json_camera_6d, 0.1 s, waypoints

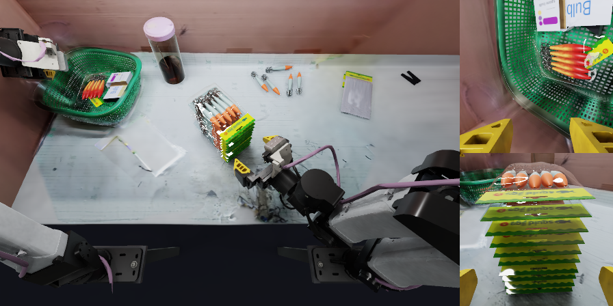R 59 -3 495, -63 -64 44, 77 -58 27, 93. L -487 -244 516, 2 -25 97, -3 97 25, 43. Camera 554, 0 -42 -91
{"right": {"position": [0.059, -0.003, 0.495], "rotation": [-0.083, -0.511, -0.856, 0.772, -0.576, 0.269], "gripper": 0.093}, "left": {"position": [-0.487, -0.244, 0.516], "rotation": [0.999, 0.030, -0.014, -0.026, 0.968, 0.249], "gripper": 0.043}}

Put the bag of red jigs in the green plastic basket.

{"right": {"position": [0.059, -0.003, 0.496], "rotation": [-0.083, -0.517, -0.852, 0.773, -0.573, 0.272], "gripper": 0.094}, "left": {"position": [-0.488, -0.241, 0.519], "rotation": [0.999, 0.030, -0.019, -0.025, 0.972, 0.235], "gripper": 0.044}}
